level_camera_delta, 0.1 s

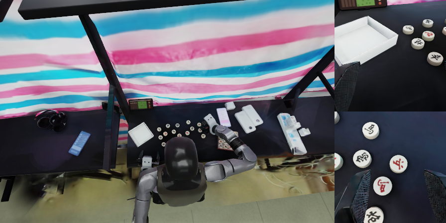R 204 1003 442, -45 70 56, 79 1 62, 49. L -115 992 270, 7 29 95, 100 3 -9, 82. Camera 1071, -2 88 47, 100 2 0

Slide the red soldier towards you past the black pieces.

R495509511493500494466 L500500500
